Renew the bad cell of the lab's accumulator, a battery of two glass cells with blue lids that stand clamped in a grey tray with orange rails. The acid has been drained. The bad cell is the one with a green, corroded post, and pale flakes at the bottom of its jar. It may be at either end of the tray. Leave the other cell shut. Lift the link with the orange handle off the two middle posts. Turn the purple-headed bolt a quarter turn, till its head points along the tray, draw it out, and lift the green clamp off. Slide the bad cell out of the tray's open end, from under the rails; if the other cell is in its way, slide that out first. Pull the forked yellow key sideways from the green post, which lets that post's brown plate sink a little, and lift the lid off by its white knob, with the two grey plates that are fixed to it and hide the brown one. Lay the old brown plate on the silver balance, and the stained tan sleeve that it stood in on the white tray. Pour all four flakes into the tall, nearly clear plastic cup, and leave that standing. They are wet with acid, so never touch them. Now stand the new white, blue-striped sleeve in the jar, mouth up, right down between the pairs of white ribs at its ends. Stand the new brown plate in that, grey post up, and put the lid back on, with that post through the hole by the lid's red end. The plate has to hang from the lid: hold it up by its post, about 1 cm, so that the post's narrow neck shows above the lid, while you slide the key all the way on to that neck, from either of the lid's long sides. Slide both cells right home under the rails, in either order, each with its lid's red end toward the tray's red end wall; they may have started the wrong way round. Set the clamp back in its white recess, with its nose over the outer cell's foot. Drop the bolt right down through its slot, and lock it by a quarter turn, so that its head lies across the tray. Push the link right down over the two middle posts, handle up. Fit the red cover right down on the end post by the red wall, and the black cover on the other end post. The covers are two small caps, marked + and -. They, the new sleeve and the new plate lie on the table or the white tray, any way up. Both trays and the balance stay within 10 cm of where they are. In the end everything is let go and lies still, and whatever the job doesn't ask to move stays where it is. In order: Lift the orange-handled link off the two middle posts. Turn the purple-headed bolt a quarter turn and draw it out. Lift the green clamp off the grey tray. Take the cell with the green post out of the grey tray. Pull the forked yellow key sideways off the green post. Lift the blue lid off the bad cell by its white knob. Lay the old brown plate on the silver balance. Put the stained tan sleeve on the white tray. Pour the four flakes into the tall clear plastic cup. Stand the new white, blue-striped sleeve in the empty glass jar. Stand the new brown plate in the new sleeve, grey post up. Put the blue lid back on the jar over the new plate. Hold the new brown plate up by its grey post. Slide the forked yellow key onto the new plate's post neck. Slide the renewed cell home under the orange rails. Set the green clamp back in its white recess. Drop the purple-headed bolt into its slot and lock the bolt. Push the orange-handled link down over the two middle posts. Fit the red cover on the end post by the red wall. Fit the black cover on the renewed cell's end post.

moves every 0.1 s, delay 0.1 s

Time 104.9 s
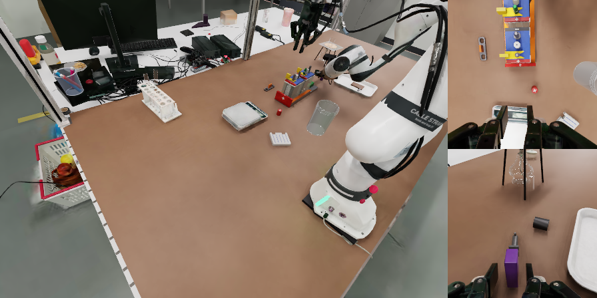C549 R678664554526559577595501467040e748542486 L593595475500600502568501427028e610502358

R498494492
R496489485
R492482477498501501500
R491475471497502501500
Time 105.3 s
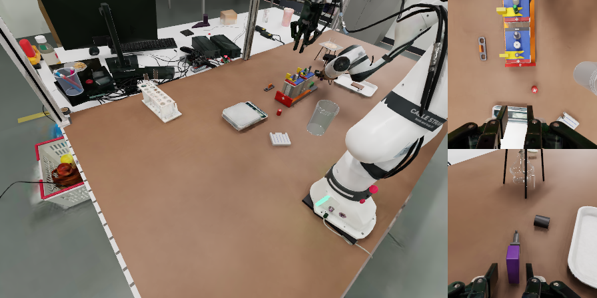C549 R676663551525560576595501468040e748541486 L593595475500600502568501427028e610502358

R489471470494504504526
R488471471491506506526
R487474476487508509524
R486478481484509511515
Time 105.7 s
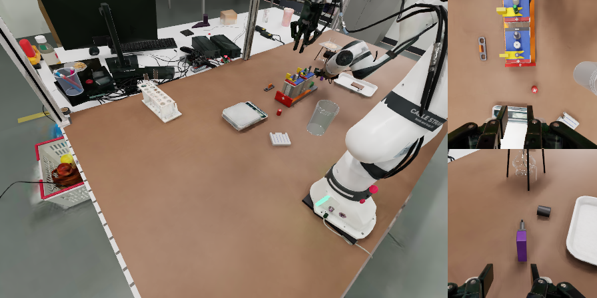C549 R670658543523567570593505465060e750538487 L593595475500600502568501427028e610502358

R484482484482510513506
R482486486480510514500
R481487486479511513500
R481488484479511513500
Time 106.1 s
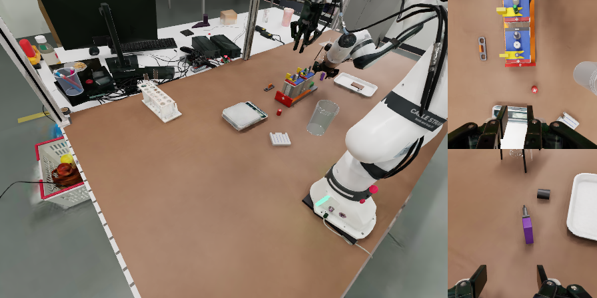C549 R665654539519580557589510455066e752533491 L593595475500600502568501427028e610502358

R480488483479511512500
R480488482479511512500
R480488481479512511500
R480488481479512511500
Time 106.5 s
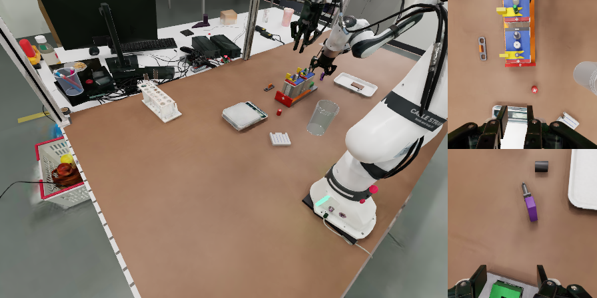C549 R657651535512593534581511442066e754530499 L593595475500600502568501427028e610502358

R479488481478512510500
R480489482479512509500
R486491487484508506500
R489498488487507505500
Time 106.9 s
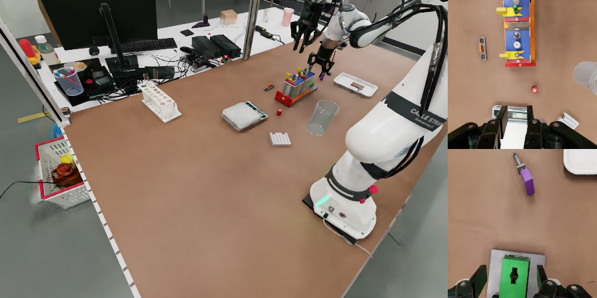C549 R650648531505599514572506431066e755529504 L593595475500600502568501427028e610502358

R490504487488507504500
R492506487490506503500
R494509490492504502500
R495511493495503501500
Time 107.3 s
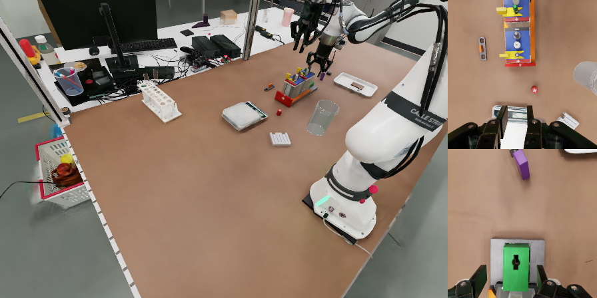C549 R648648529501600505568502427066e755529507 L593595475500600502568501427028e610502358

R496514494496502501500
R496515494497501500500
R496515494497501500500
R496513495497501500500
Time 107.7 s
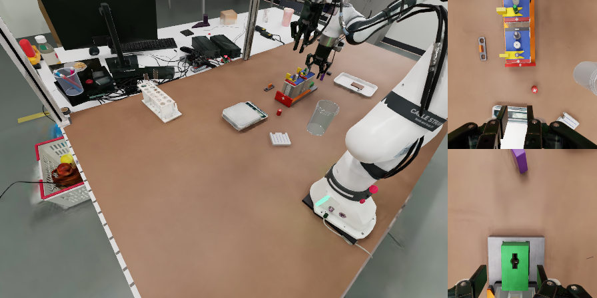C549 R648651528501600502567501426066e754530508 L593595475500600502568501427028e610502358

R497509496
R497506497
R497504497
R497503496
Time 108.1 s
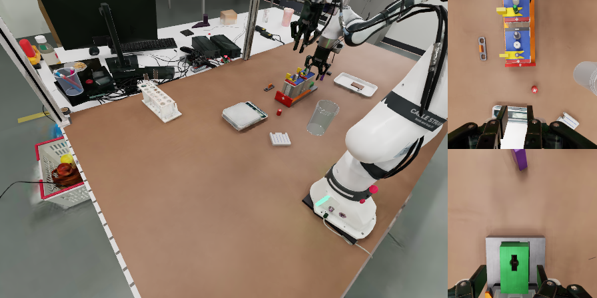C549 R647653528500600501567500426066e753531508 L593594475500600502568501427028e610502358

R498503496
R498504496
R499504496
R499504496
R499504496
R499504496
R499504496
R499504497
R499503498
R499501499
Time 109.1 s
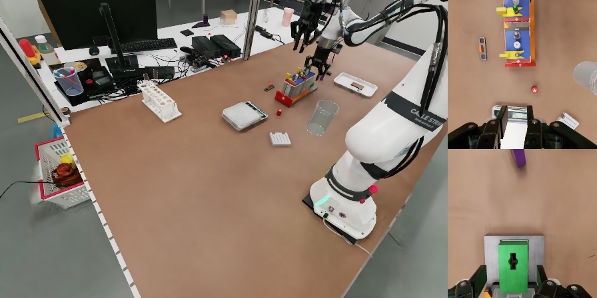C549 R647654527500600499567499425066e753531509 L593594475500600502568501427028e610502358

hold
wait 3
R500506500
R500513500
R500521500
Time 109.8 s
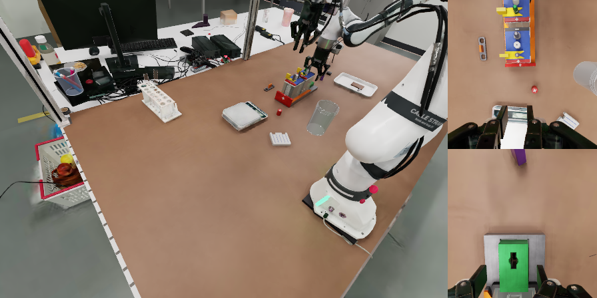C549 R647654527500600499567499425066e752532509 L593594475500600502568501427028e610502358

R498526500
R497525500
R497521500
R497515500
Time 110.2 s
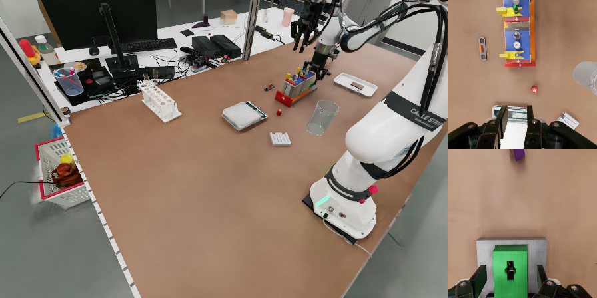C549 R647662527501600499567498425066e750535509 L593594475500600502568501427028e610502358

R497510501
R497505501
R497502501
R498500500
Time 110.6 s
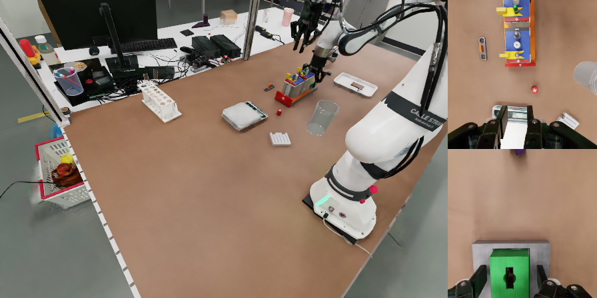C549 R647665527501600499567499425066e749537509 L593594475500600502568501427028e610502358

hold
R499500500500500501460
R499500500501500501460
R499500500501500501460
